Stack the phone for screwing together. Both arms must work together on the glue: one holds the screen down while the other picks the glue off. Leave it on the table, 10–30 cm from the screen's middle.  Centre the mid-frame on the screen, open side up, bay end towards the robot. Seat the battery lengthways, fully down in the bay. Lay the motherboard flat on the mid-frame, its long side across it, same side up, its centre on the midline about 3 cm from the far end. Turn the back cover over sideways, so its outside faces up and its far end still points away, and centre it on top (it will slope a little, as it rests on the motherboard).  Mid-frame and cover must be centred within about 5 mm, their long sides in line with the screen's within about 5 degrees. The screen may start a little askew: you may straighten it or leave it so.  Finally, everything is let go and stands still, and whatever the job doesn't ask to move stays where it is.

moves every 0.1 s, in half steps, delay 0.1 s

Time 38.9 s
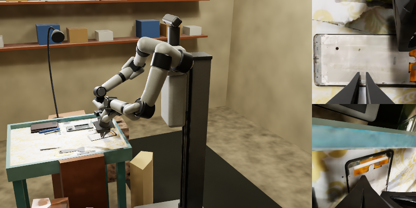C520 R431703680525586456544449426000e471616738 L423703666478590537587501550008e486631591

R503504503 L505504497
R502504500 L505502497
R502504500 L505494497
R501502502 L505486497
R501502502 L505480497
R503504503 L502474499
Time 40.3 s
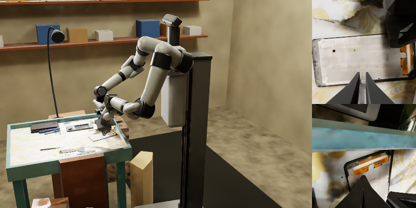C520 R431702681524587456544450425000e470614739 L425700666480591536587499550008e486631590

R500476500 L493486502
R500474500 L495490503
R496470499 L496494499
R496470501 L498496500
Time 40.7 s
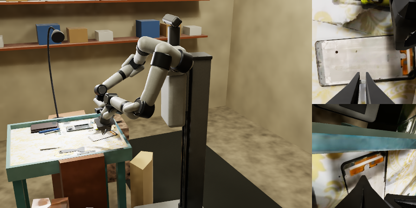C520 R432700681525587456544450425000e471612740 L425699666480591536587499550008e486631590

R496472499 L498496501
R496478499
R494484499
R496486499
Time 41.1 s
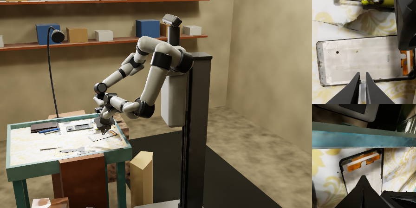C520 R432698681525587457544450425000e471611740 L425698666480591536587500550008e486631590

R496486499
R496486499
R494486499
R496488499
R496492499
R498494500
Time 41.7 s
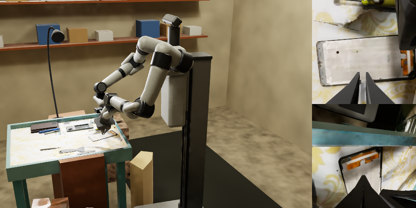C520 R432697681525586456544450426000e470610741 L425698666480591536587500550008e486630589

R498496500
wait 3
R489478503502502500540 L511496480
R478458507505504503540 L522494460
R448468520513506514540 L535498443500502500500
R427484527516506518540 L542504439
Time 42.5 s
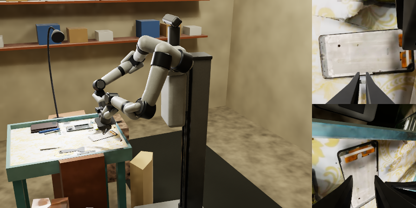C520 R427692682521588459544453423042e469608741 L428697661479591536587500550008e489630584

R427500527518508517536 L542500440
R457504516512506509522 L529498468
R455500513512504509507 L531500469500504500500
R443502523515506512500 L538498462
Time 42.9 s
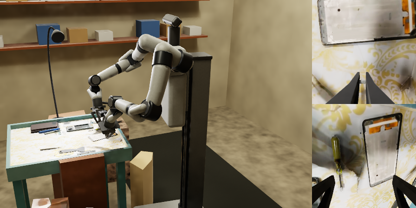C520 R417691686513593466543464418077e467606739 L433697651480591536587500549008e495627574

R423500528518508519500 L548498448502504500500
R448500518511506513500 L533502459
R450502516514506512500 L529500468500504500500
R439504522517508513500 L529494474
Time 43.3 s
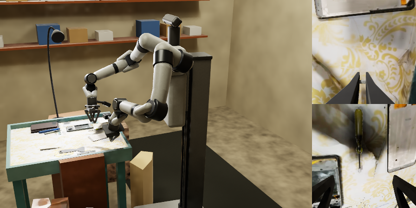C520 R406691689504596473542474413077e464607736 L440697643480591536588500548008e500624567

R423500526518508517500 L536496466
R449496516511504513500 L526502471
R455500513512504511500 L518506488
R449504520514506512500 L510506501
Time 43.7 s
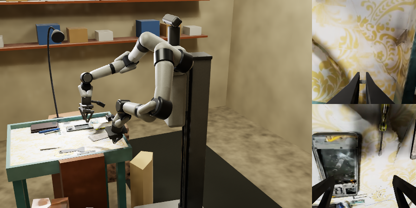C520 R394691693494598483540487409077e460608732 L444698636480591535588501548008e504620562

R446502519514506512500 L512508503
R453498513510506511500e481486479 L513510499
R467500508508504508500e484484483 L510510501502504499500
R480508507507502506500 L508512502
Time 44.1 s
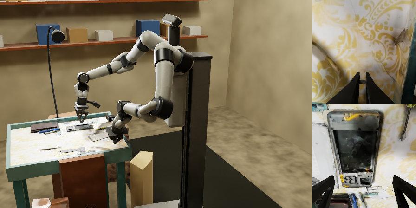C520 R385691697487599490537496407077e458608728 L445698637480591537588501547008e505620562

R487516503 L506514500
R495524505504500501500 L506514500
R498520501 L507512504
R496518499502500500500 L509514504
